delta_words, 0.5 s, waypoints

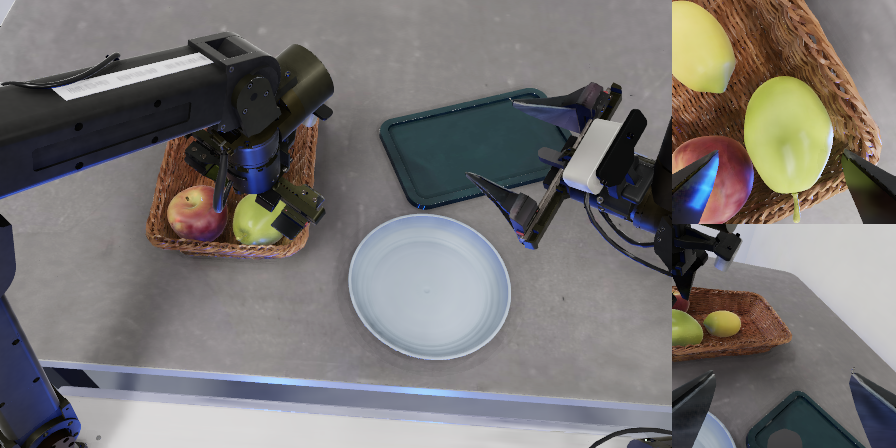R 171 492 412, -75 25 62, 53 -34 78, 85. L -88 613 420, -6 98 20, 81 17 -57, 77. Camera 712, 1 84 54, 100 -1 0

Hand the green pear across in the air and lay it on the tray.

R left 2 near 1 ccw 1 L right 1 down 43 away 8 tipnear 1 cw 3 tipright 1 close 2
